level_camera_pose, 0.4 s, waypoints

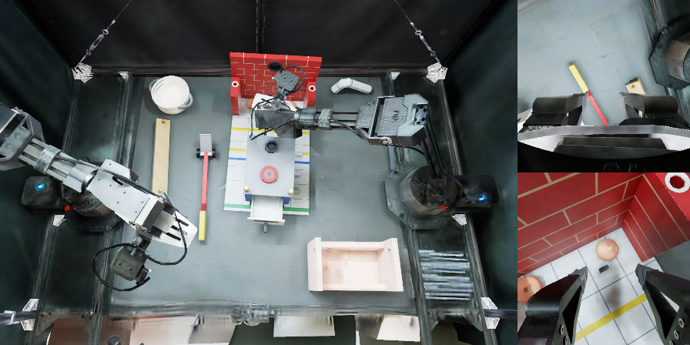R 95 906 521, 36 73 58, 87 -4 -50, 54. L -194 723 137, -16 98 10, -89 -18 42, 34. Camera 965, 1 95 33, 100 -1 0
R524726380536573558587496450054 L452681284484598510411482542034

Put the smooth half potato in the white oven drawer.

R525728384540570559583500444055 L453681284485598508410483541034
